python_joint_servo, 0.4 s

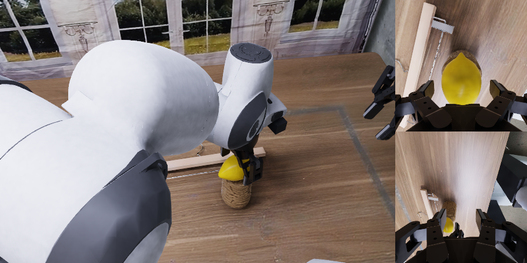R joints -29 -22 -6 -138 16 103 5, 341 -411 314, 0 37 -93, -100 0 0, 45. L joints -67 18 22 -121 -10 137 -14, 402 -160 139, 0 0 -100, -94 -34 0, 85. Camera -89 13 879, 63 -11 -77, -17 -99 0
right.servo_j([-0.509, -0.379, -0.112, -2.414, 0.281, 1.802, 0.080])
right.gripper.move(0.045)
left.servo_j([-1.163, 0.312, 0.377, -2.117, -0.175, 2.398, -0.241])
left.gripper.move(0.085)

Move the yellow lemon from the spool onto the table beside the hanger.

left.servo_j([-1.160, 0.324, 0.373, -2.099, -0.179, 2.391, -0.239])
